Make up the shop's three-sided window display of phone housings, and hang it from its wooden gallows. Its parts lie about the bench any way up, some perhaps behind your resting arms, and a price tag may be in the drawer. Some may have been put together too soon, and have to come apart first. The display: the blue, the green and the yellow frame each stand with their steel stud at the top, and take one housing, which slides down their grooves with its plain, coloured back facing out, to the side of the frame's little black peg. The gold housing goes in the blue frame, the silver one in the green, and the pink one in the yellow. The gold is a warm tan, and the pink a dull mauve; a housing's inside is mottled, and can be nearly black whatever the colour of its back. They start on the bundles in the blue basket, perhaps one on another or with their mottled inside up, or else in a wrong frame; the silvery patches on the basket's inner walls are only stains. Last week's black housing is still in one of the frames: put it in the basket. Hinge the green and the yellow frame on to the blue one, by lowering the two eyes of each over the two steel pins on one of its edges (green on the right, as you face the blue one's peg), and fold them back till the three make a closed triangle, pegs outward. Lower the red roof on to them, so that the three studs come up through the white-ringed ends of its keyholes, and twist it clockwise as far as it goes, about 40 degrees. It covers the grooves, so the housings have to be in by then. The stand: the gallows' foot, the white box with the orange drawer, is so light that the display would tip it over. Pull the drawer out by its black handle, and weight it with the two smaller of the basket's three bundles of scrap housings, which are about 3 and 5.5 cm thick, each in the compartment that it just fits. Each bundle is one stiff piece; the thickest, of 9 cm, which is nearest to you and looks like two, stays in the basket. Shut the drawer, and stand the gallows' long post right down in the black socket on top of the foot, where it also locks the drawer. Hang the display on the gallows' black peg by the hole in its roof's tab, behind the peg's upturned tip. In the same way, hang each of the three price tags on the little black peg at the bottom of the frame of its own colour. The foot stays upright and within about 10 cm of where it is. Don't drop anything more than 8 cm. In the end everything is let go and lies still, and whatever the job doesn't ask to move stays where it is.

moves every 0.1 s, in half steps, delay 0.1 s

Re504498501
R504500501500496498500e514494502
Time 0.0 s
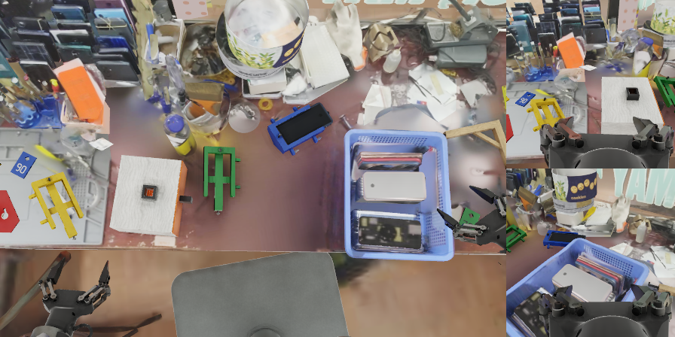C576 R608753298454560566584504555090e598731170 L416753265506559581600502491089e442710123

R512500504499492496500e530486504
R516502504497490494500e548476504
R519500507497486492500e560468506
R525500507495484489500e571458511
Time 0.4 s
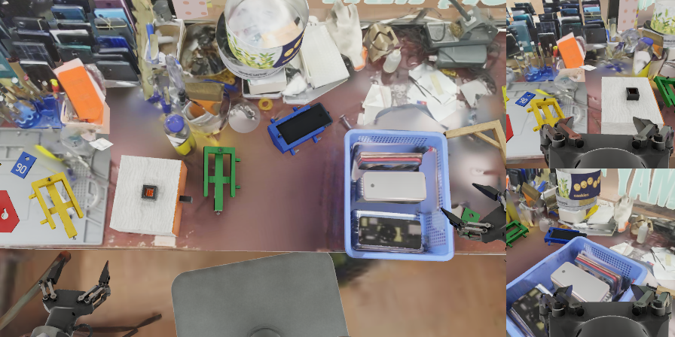C576 R610753298453562563581502559090e604728171 L416753265506559581600502491089e442710123

R529500512495482489500e583448517
R530498516494478487500e590438524
R532498518492476485500e594428534
R529494524494472485500e597418545
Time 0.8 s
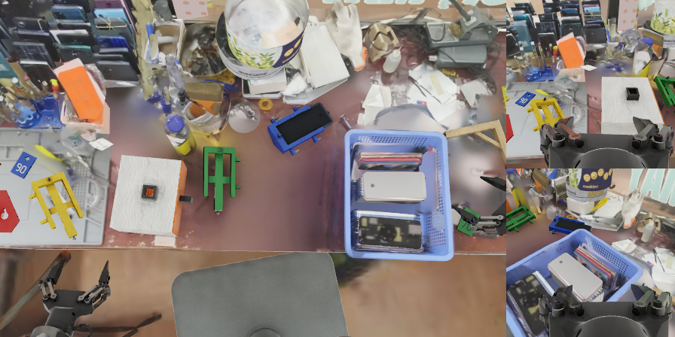C576 R615752301449567555572498569090e619718175 L416753265506559581600502491089e442710123

R527494528492472485500e596410555
R524494533490472485500e592402568
R517492541490468485500e586396584
R512494546490468485500e576392599
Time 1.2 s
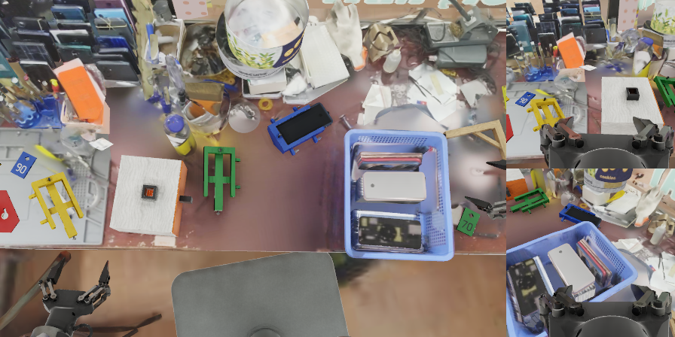C576 R619750307446574541556495583090e637700186 L416753265506559581600502491089e442710123

R503494555490468485500e562392611
R492496560488466484500e548392625
R480498564488466484500e533396637
R465502568490466487500e514404643
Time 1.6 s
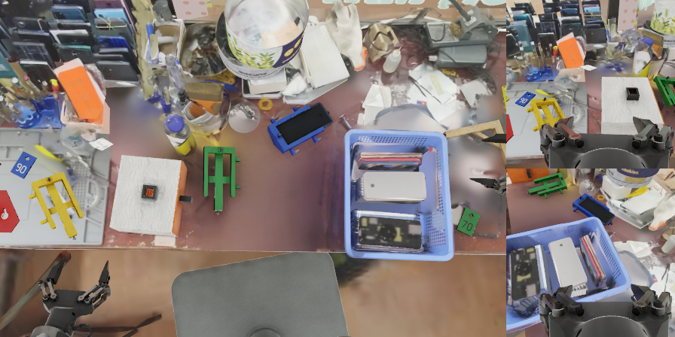C576 R618748318446580524536496593090e648680208 L416753265506559581600502491089e442710123

R452510572491466489500e497412649
R440516573491466489500e478424654
R422522571489466489500e460438656
R408526569491466491500e444448654
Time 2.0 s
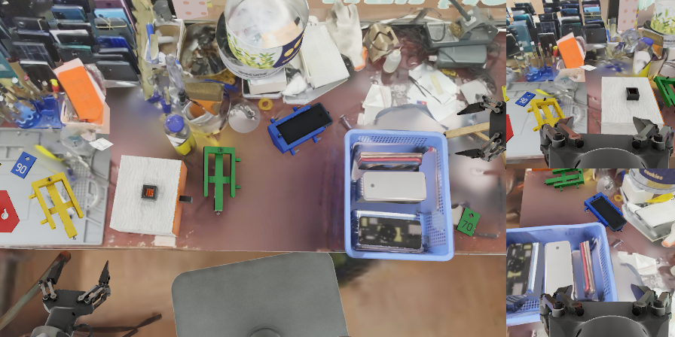C576 R608749333447585507513499599090e647664236 L416753265506559581600502491089e442710123

R397530567495464493500e430460648
R385538560495466493500e417476641
R376544551495468495500e408488631
R370546542496468499500e402500618
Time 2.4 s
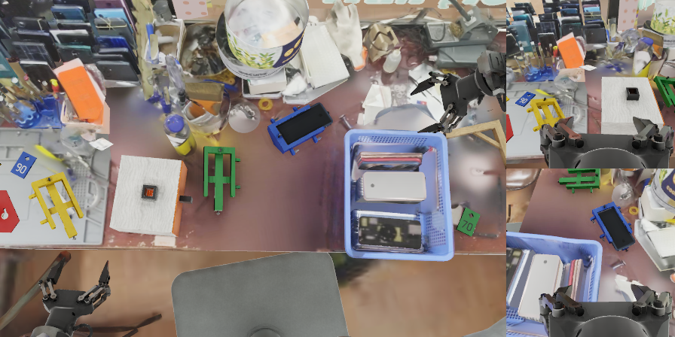C576 R586754346450586493490502599090e634657264 L416753265506559581600502491089e442710123

R367548531496470499500e398508606
R364550521496472499500e397516592
R365548513498472502500e397522579
R372546506498474504500e403526566
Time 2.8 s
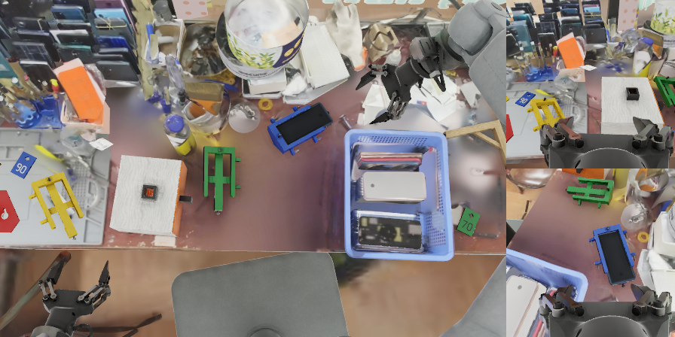C576 R560762352451585481470504595090e615658283 L416753265506559581600502491089e442710123

R383542497498478502500e410526553
R392538492498480502500e420524540
R407532490498484504500e431524531
R425526488499488504500e445520523
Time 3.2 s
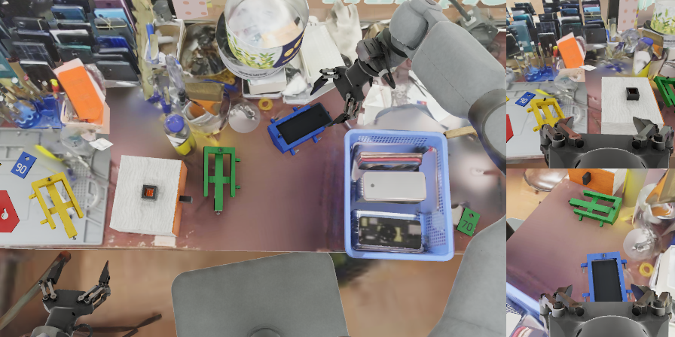C576 R537769352452583473456503590090e599662293 L416753265506559581600502491089e442710123

R449520489500490502500e460514515
R471512494500494502500e475510509
R488506496e487506504
R500504498
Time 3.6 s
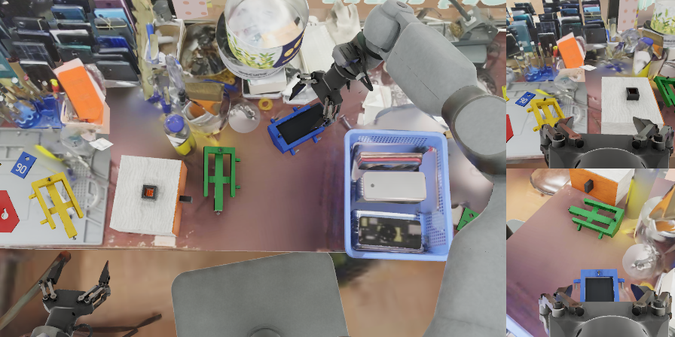C576 R528772350452582471451502587090e591664296 L416753265506559581600502491089e442710123

hold
hold
hold
L486522514506486501460
L472542527510470501460
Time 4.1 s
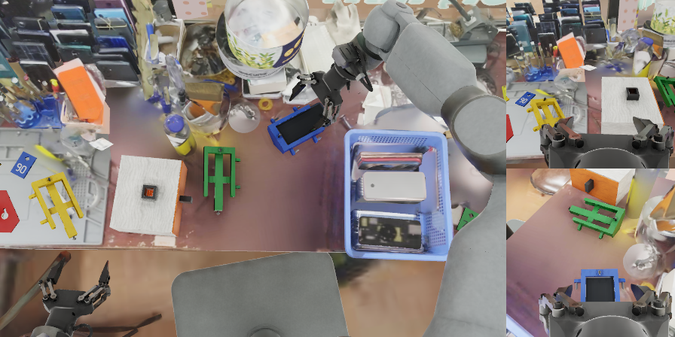C576 R528772350452582470451502587090e591665296 L415754266504558581600503493084e443711123

L474554531508466503460e532532518
L476554533503468506473e509530521
L480556532496470512484
L477554535492470515494
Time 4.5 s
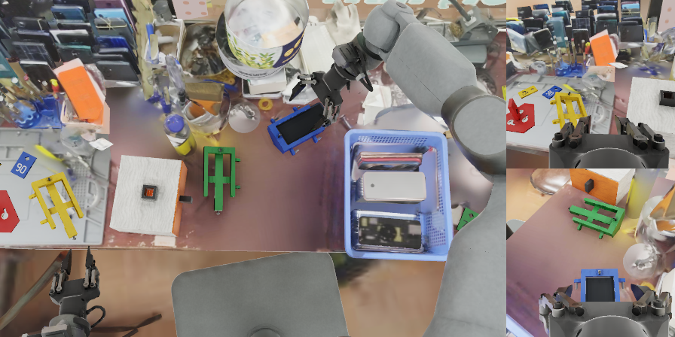C576 R528772350452582470451502587090e591665296 L407764272480555581598509518036e449718127

L481552538492478513500e480546546
L479552538494484513500e458536543
L476558533490488515500
L476558533490488515500
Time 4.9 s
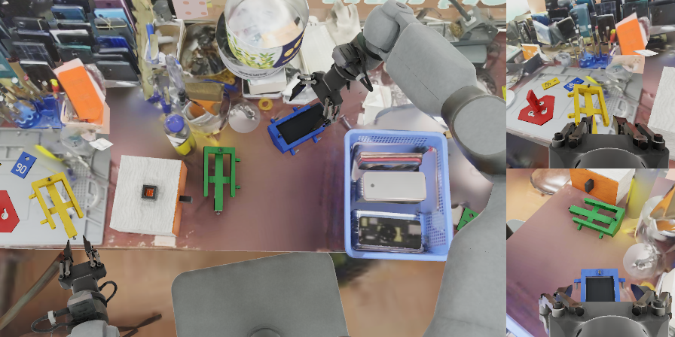C576 R528773350452582470451502587090e591665296 L401775278460555573592522533032e447727137

L476550533494488517500
L483548526494488515500e476528543
L487540521494490511500e467518536
L494522513495498505500
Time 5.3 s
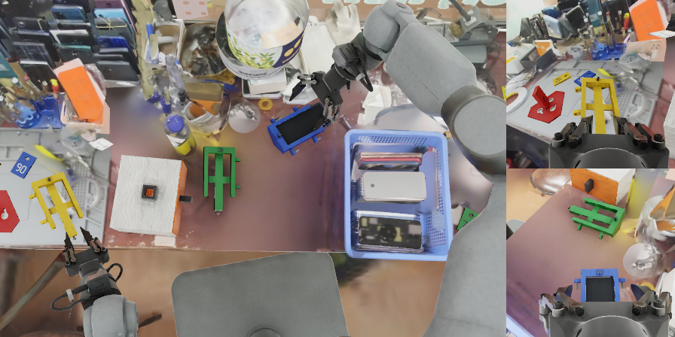C576 R528773350452582470451502587090e591665296 L395784283447553566585534540032e446734146

L496516512497498506500
L491516511497496508500
L493520511497496506500e479508521
L493516509497496506500e474504517
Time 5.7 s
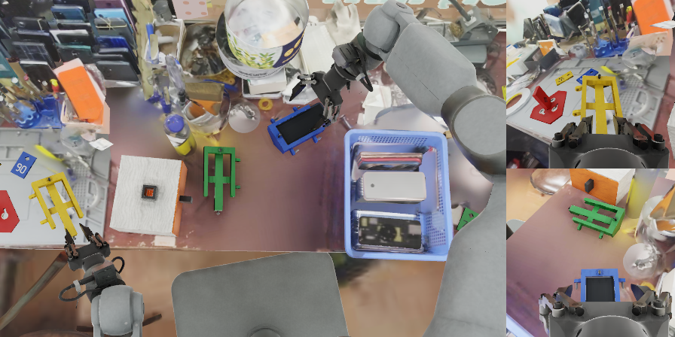C576 R528773350452582470451502587090e591665296 L394787286443552563582539541032e443737150

L495512509497498506500
L499512510
L495510507499498504500
L495510507499496506500e482504514
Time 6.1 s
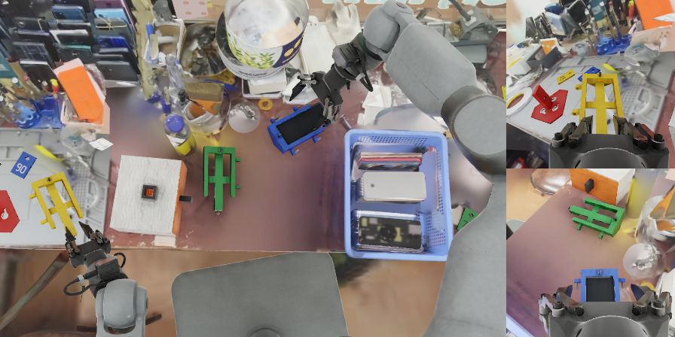C576 R528773350452582470451502587090e591665296 L392790287440551562580543542032e440738153

L497510506e478502513
L499506506
hold
hold
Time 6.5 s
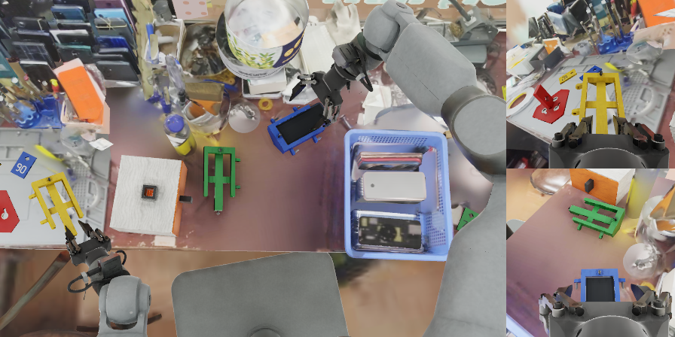C576 R528773350452582470451502587090e591665296 L391791288438550560578544543032e438738155

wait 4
R498530500 L493518495498500502500
R498560500 L483536492
R497574494 L479544487
R497548494 L485526492
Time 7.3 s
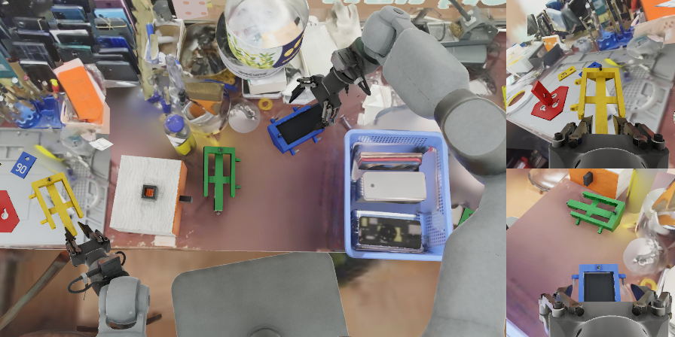C576 R528780350452582471451502587090e589669297 L390796287438550560578545543032e437738155

R496538498 L491516495
R496536501 L490512497e482496502
R494538497 L490514497e480496501
R494532497 L494510497
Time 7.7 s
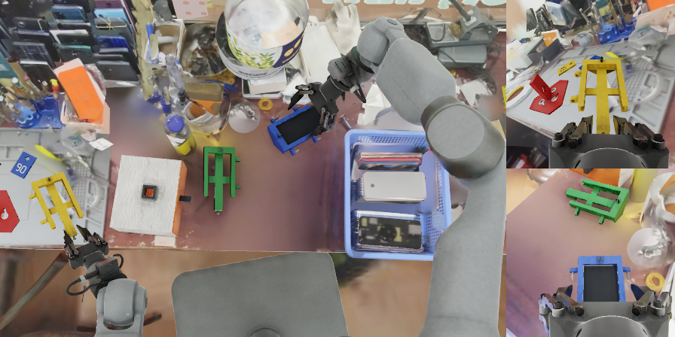C576 R528788350452583471451502587090e585676297 L388799286438550560578545543032e435737155

R496524499 L498510498
R496516499 L498506498
R496512499 L500504500
R496512499
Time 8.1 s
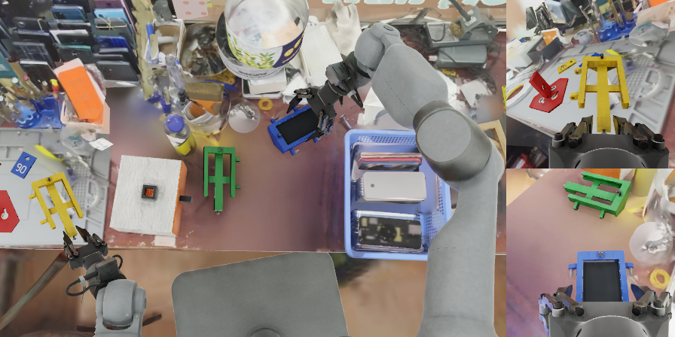C576 R527793350452583471451502587090e583680297 L387801286438550560578546543032e434737156

R496512498
R496510498 Le484496502
R496510499 Le482494502
R496510499
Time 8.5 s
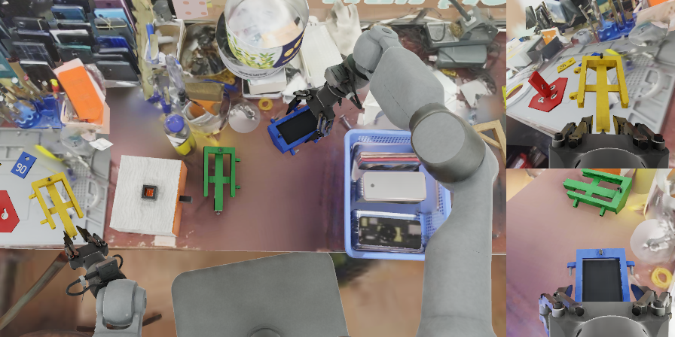C576 R527795350452583471451502587090e582682297 L387801286438550560578545543032e433737156

R496508498
R496502498
hold
R498498500498498500460e498510498 L500500500500500500468
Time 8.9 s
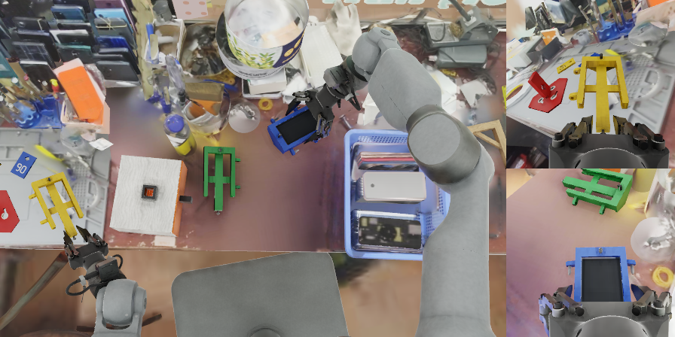C576 R527797350452583471451502587090e581683297 L387801286438550560578545543032e432737156

R498498500498500500460e498510498 L500500500500500500468
R494498501500502502460 L500500500500500500480
R498500500500500502460 L500500500500500500482
R498500500500500502460 L500500500500500500482
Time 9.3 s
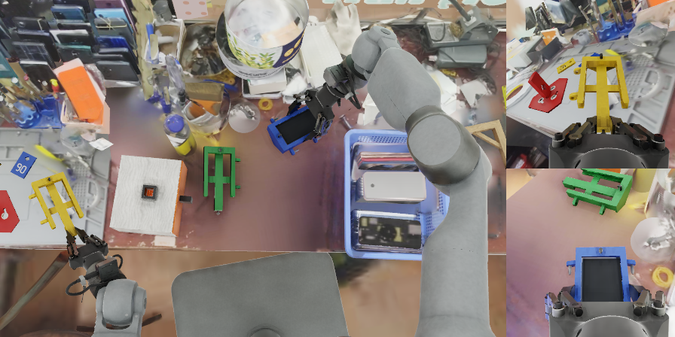C576 R527796350452582470451503587079e581684296 L387801286438550560578545543020e432737156

R498500498500500500460 L500500500500500500482
hold
hold
hold
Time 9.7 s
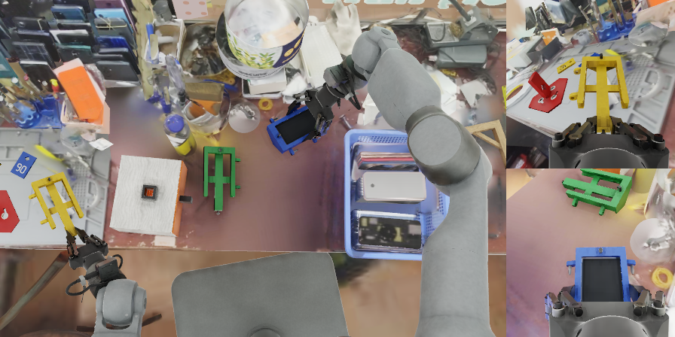C576 R527796350451582470451503587079e581684296 L387801286438550560578545543020e432737156

hold
hold
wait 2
R500470500 L500472500
R500442502 L500444500
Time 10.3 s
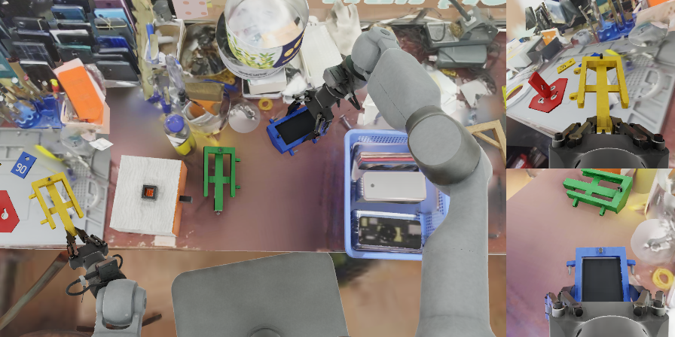C576 R527796349452582469451503587079e582683296 L387800286438551560578545543020e432736156

R499414508 L501412504
R501404508 L503398506
R500434502510496499490 L521412525505506507490
R498468498519490496490 L533432539510512515490e467492508
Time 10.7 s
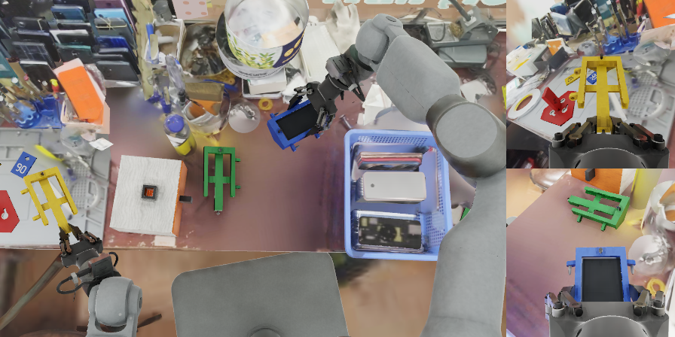C576 R527782349453583470450502587079e589672297 L388785287438550560578546542020e430735154

R498484488519486494490 L543450542508516515490e460490513
R497486492511492495490 L529470526505510509490
R497488494513494496490 L527466524507510511490
R497494494519490494490 L538458531508514517490
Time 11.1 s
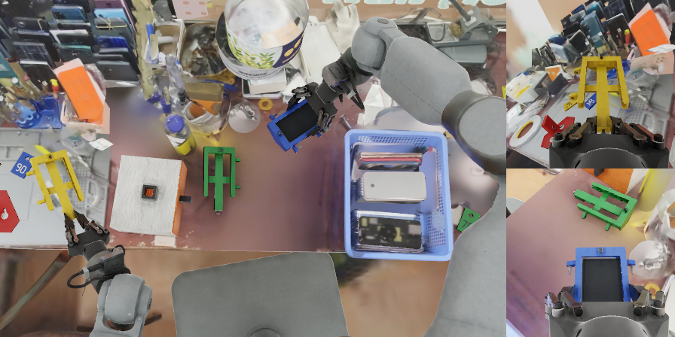C576 R526780347458588477444495583079e594662295 L394776293439542567577551538020e425734156

R496492485519488494490 L545450538510514519490
R494492487521486493490 L546448536511514522490
R496492485525484491490 L546444532511516526490e469494520
R494490487517488496490 L534462520506512519490e474494515
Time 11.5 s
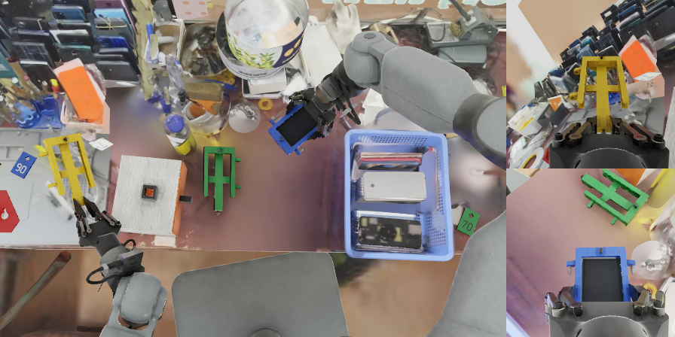C576 R527780345466593488437486576079e597655294 L403767300441527576572561534020e422734159

R494490483519488494490 L534462517509512521490
R498494488527484491490 L538450515512516530490
R489492474527480491490 L541454511510518532490
R493492479528482489490 L535456509512518532490
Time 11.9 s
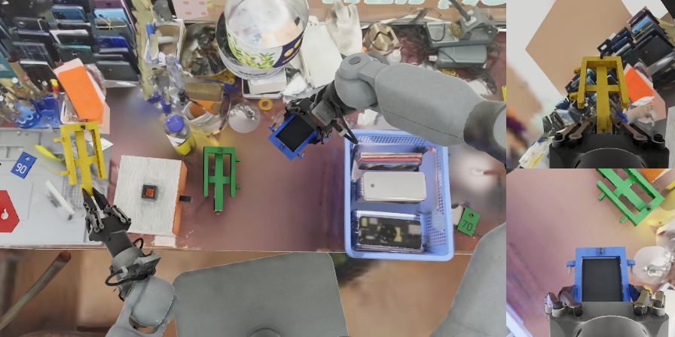C576 R526780342472596501428478566079e600649291 L410757304445511583563571532020e416732161

R493492477528482489490 L533458506512518532490
R491492477530480490490 L532462502512518532490
R491494475530480490490 L532462500512516532490
R491496475528480489490 L531464498510516532490e484486498
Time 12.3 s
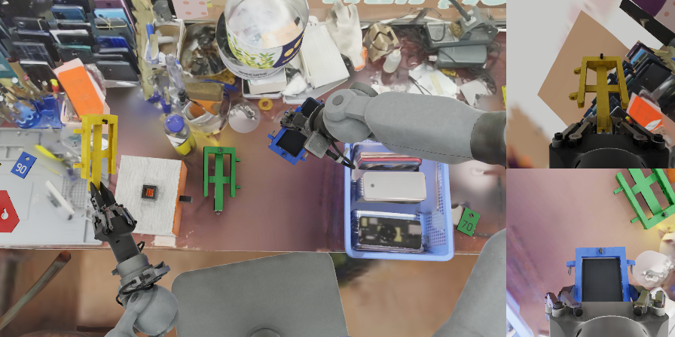C576 R526779339479596520418472550079e600643290 L417748305456491590548582532020e409728162

R491496475528480489490 L529466498512516534490e486486496
R491496477528482489490 L523470493510514534490
R491498475528480489490 L523474493510514534490
R491500475528480487490 L527470493512514534490
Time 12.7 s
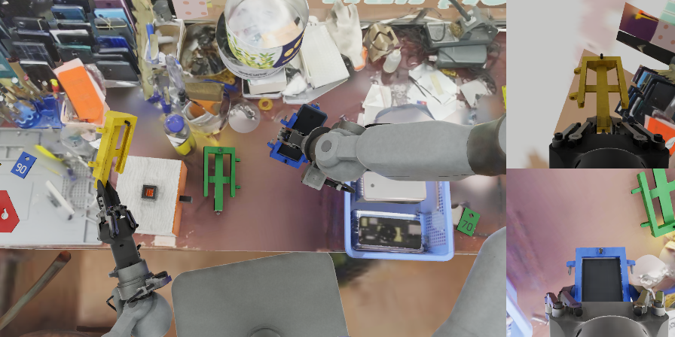C576 R525779335483591538410470533079e598641290 L423740305471475592531589534020e405724163

R493500473528480487490 L527474495510514534490
R490502470528480489490 L525474493510514534490e484484502
R492506469526480487490 L523474493512514534490e486484500
R492506469526480487490 L519478490512514534490
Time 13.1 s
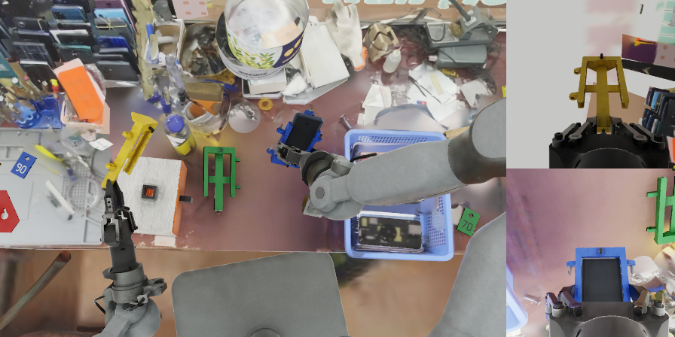C576 R525778332485582556405472514079e592642293 L429733303490462592512591539020e400720164

R492506471526480487490e611642480 L521480493510514534490
R501504476529486492490e617654467 L525480495510514534490
R507504475531488492490e581636466 L525480493510514534490
R506508471530486490490e548610474 L523482493510514534490e481478504
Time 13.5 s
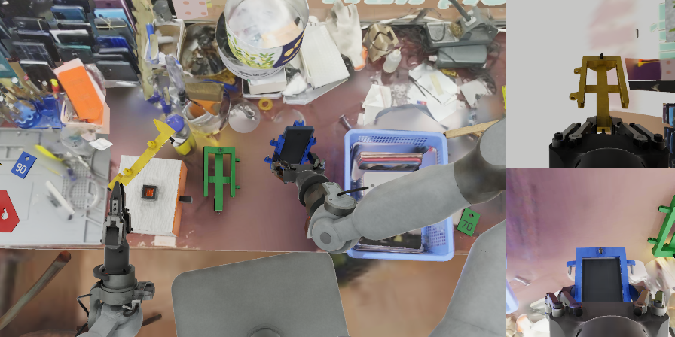C576 R523778328482570569402481494079e601660292 L435729302510455589495589545020e394715166

R504514466526486489490 L523482493510514536490e484480502
R502510470526484489490 L519486494510512536490
R497512473526482489490e499562490 L521488495510514536490
R499518478526484487490e500564488 L523486497510514534490
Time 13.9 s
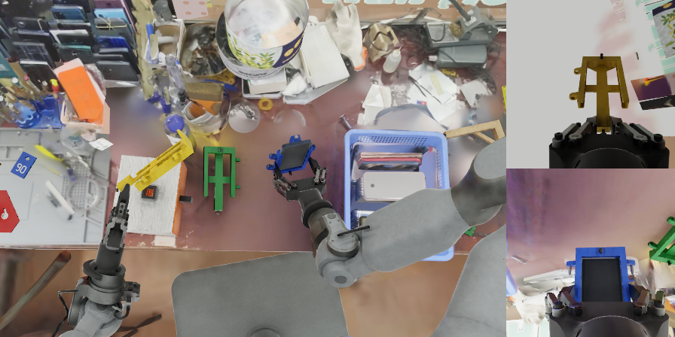C576 R523777323477554581403491478079e606676289 L440726300531455583478582553020e390710168

R506530485515492492490 L524488499508514533490
R502536488 L526492499508514535490
R500534498e515542478 L526492499510514536490e487480508
R498536502e522548471 L526492499510514534490e489484505
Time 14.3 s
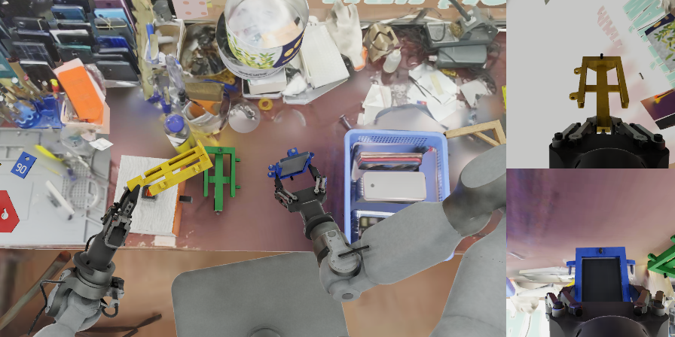C576 R523782321475548584404498472079e606685287 L447724300551460576464571561020e384703172

R508526503 L522492503510512534490
R506510503 L526494503510514536490
R499498504e525520475 L528494506508514533490
R498498504e533526466 L530496504508516533490
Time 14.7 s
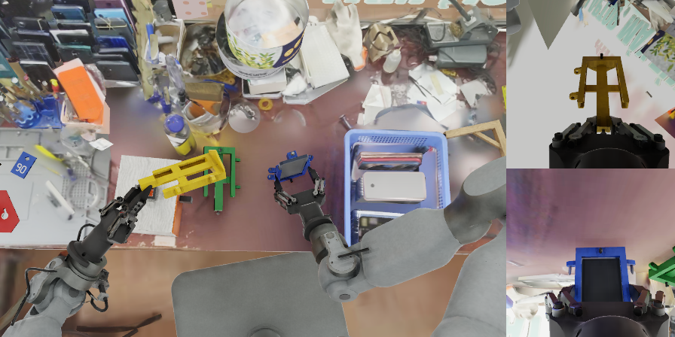C576 R523786320475548584404498472079e608691283 L452724300568472568454556569020e381699174

R508504501 L534498504508516533490
R506504501 L533500510506514533490
Re521518475 L535500511506516533490
R501498504e529522465 L535500511506516535490
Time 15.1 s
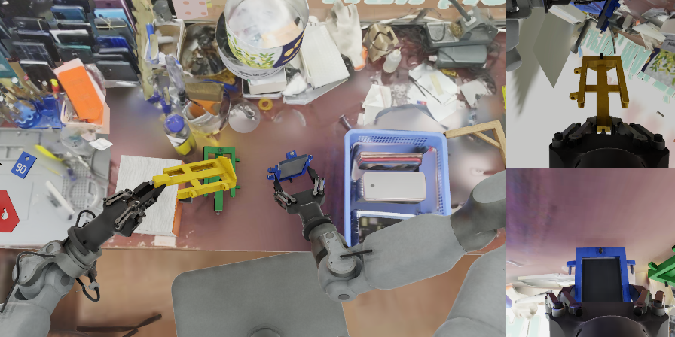C576 R522786321475548584404498472079e613694279 L459725301580488559450542576020e379695178

R510502501 L535504513506514535490
R506502499 L537504513506516533490
Re515516478 L538508517506518533490
Re518520472 L539508523506516533490
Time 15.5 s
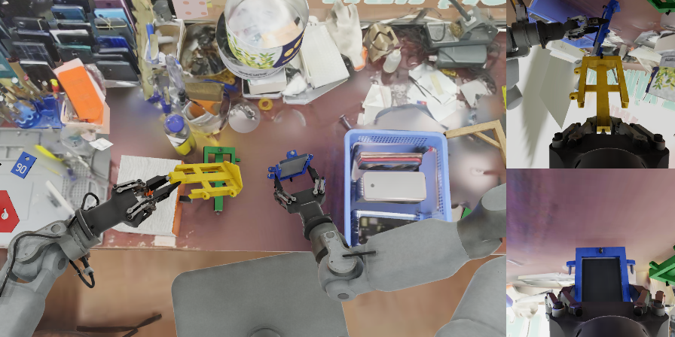C576 R523786321475547584404498472079e616696275 L466729303587510549451526583020e378695184

R506504501 L543510526506516531490
R502502500 L545510526506518531490
L547516530504518531490
Re513514479 L546518534504518531490
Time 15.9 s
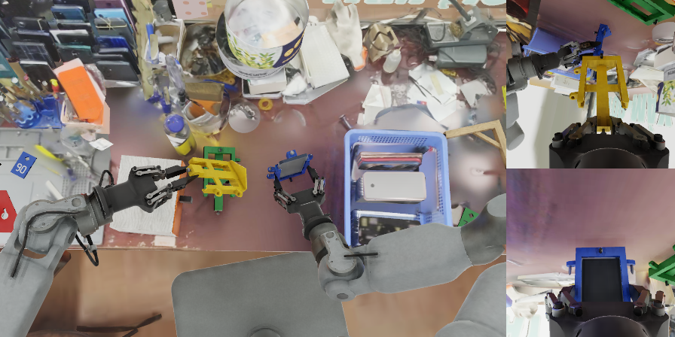C576 R523786321475548584404498473079e618699271 L475734308587531538457512589020e380701194

Re515516476 L548522536502518533490
R506504499 L547524540502518533490
R504502499 L549526543500518530490
L549532545498518528490
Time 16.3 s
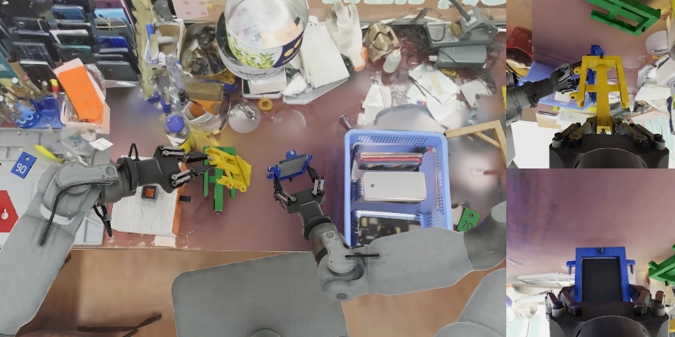C576 R523786321475548584404498473079e620701269 L484740315581552527467503594020e385706211

L534518531500512518490
Re508512483 L530520532500510518490
Re509514481 L532528534499510522490
R504502499 L538522533498512518490e520462581
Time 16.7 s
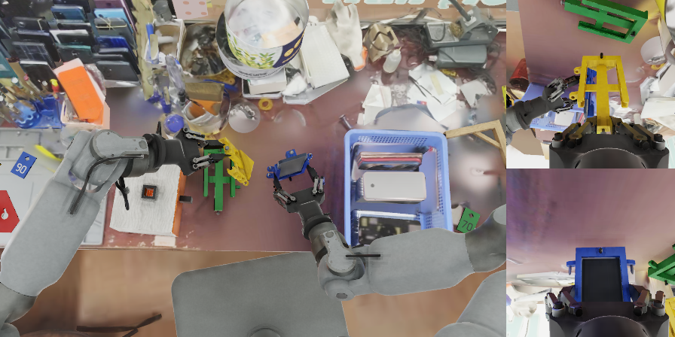C576 R523786321475547584404498472079e621701267 L491747322573565519476499597020e390707227

L520512519499506510490e501454553
L510514519500504512490
L514516516498506512490
L520510517499506510490
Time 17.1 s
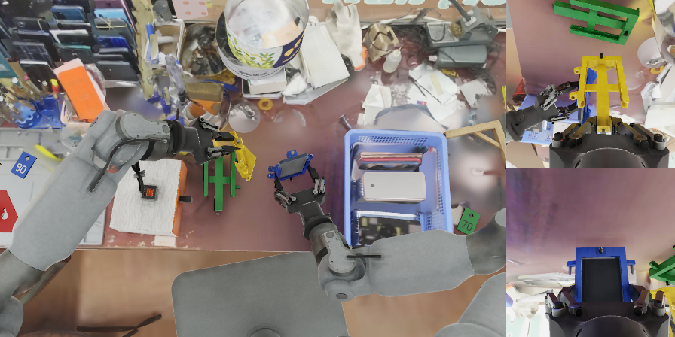C576 R523786321475548584404498473079e622702266 L496750326568572514481499598020e393701238

Re506510487 L514510514499504508490e507462537
Re506510485 L513508512499504506490e502456534
L507506511501504506490
L509504509501504504490
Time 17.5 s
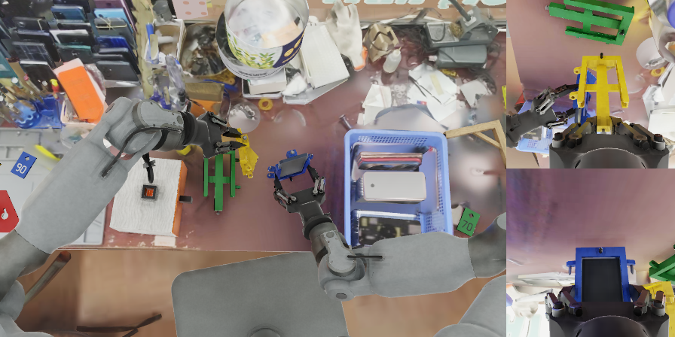C576 R523786321475548584404498473079e622703264 L498752328564576512484499599020e395695245

L511504507501504504490
L511504507499504504490e505472523
L509504507499502504490e505466523
L503504506
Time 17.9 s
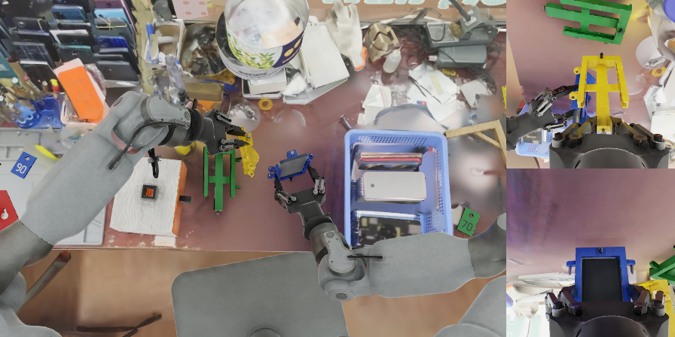C576 R523786321475548584404498473079e622703264 L500754329562578510486499599020e396692249

L506500503
Re503508492 L506498501
Re503508492 L506498501
L504498501
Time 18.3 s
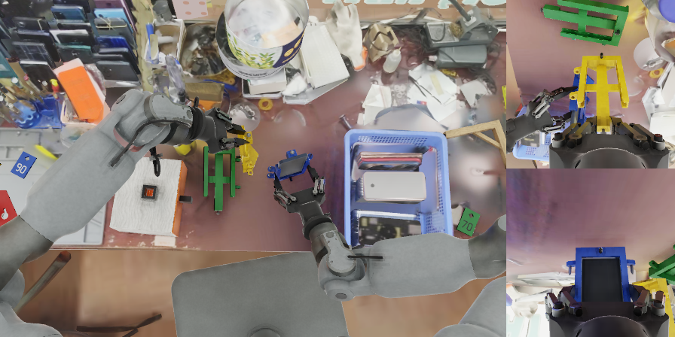C576 R523786321475547584404498473079e623703264 L500754330561579510486498599020e397690250

L504498501
L504498501
L504498501
L504498501
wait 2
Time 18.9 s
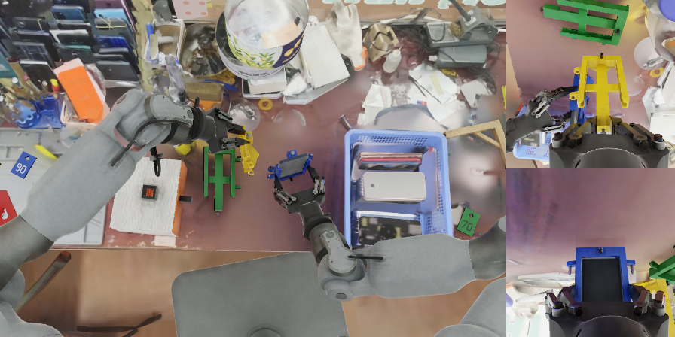C576 R523786321475548584404498473079e623704263 L500754330561578510486498599020e397691251

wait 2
R500510500 L518516500
R500516502 L532530502
R500516502498500500490 L527530497
R498510500 L518528498e510496513
R498508500 L516524502e510492513
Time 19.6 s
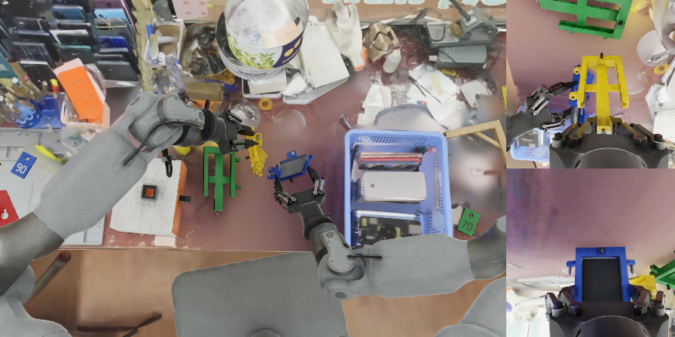C576 R523788321475548584404498473079e622704263 L505758331562578510486498599020e400692253

R500508500 L516520498
R500506500 L512516500
R500506500 L510514499
R498504500 L510514499
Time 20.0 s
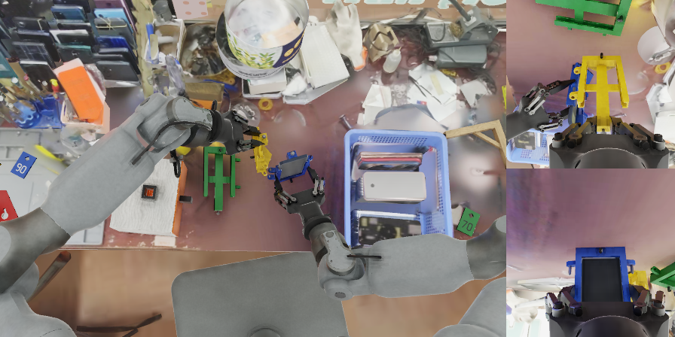C576 R523789321475548584404498473079e622705263 L508761331561578511486498599020e402692255

R498504500e503508490 L508512499
Re504508488 L508510499
R502504498 L508510499e505492509
R504504499 L508510499e505490509
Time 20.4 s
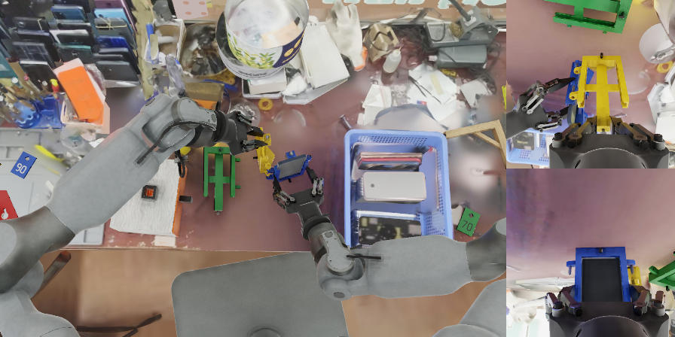C576 R523789321475548584404497472079e622706262 L511762331562578510486498599020e403693256

R504504501 L504506501
R504504501
R502502500
hold
